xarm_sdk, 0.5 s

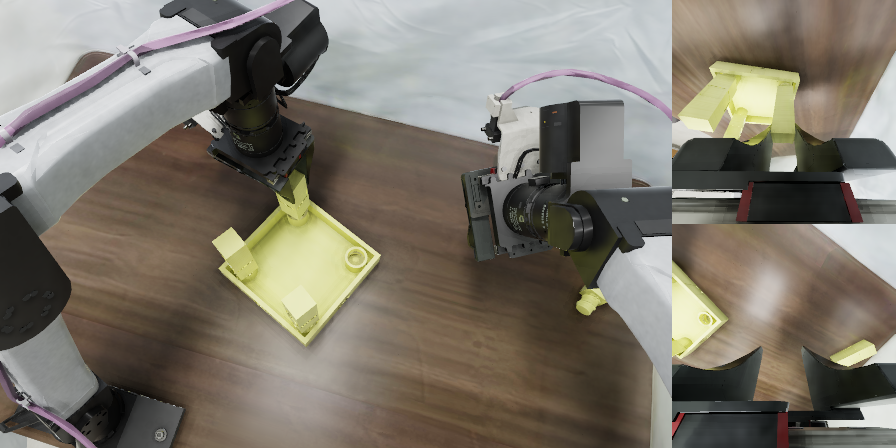R 345 -150 116, 42 24 -88, 48 -88 -1, 62. L 333 115 123, 1 -1 -100, 96 -27 1, 30. Camera 83 -15 683, 36 10 -93, 27 -96 0
right.set_servo_cartesian([345.4, -150.2, 115.7, -179.4, -28.6, 28.5])
right.set_gripper_position(607)
left.set_servo_cartesian([333.4, 114.8, 123.1, 179.5, 0.2, 74.6])
left.set_gripper_position(291)

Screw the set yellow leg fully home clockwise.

right.set_servo_cartesian([353.5, -208.4, 107.1, -179.5, -17.9, 15.9])
right.set_gripper_position(610)
left.set_servo_cartesian([332.2, 116.2, 120.1, 179.9, -0.1, 74.6])
left.set_gripper_position(0)
